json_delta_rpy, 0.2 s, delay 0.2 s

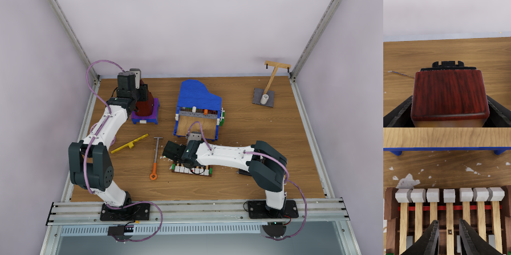R 231 21 84, 52 -7 -85, -14 -99 -1, 18. L 487 259 218, 81 0 -58, -2 -100 -2, 56. Camera -146 26 968, 50 0 -87, -1 -100 -1

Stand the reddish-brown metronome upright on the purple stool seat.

{"left": {"position": {"x": -0.4, "y": 0.3, "z": 0.2}, "grip": 0.17}}
